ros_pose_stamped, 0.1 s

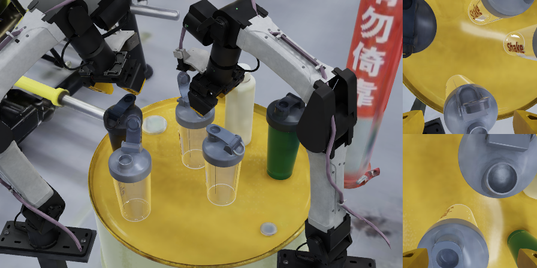R 226 -33 258, 16 19 -97, 86 -51 4, 59. L 181 148 310, 24 -30 -92, -25 -94 24, 59. Camera -702 -127 1043, 72 9 -69, 12 -99 0
right_pose: {position: {x: 0.2264, y: -0.0333, z: 0.2585}, orientation: {x: -0.861, y: -0.492, z: -0.119, w: 0.043}}
right_gripper: {position: 0.0593}
left_pose: {position: {x: 0.1815, y: 0.1478, z: 0.3098}, orientation: {x: 0.975, y: -0.108, z: 0.138, w: 0.140}}
left_gripper: {position: 0.0588}

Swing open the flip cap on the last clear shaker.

right_pose: {position: {x: 0.2024, y: -0.0496, z: 0.2733}, orientation: {x: -0.852, y: -0.506, z: -0.123, w: 0.057}}
right_gripper: {position: 0.0597}
left_pose: {position: {x: 0.1813, y: 0.1479, z: 0.3100}, orientation: {x: 0.974, y: -0.108, z: 0.139, w: 0.140}}
left_gripper: {position: 0.0595}
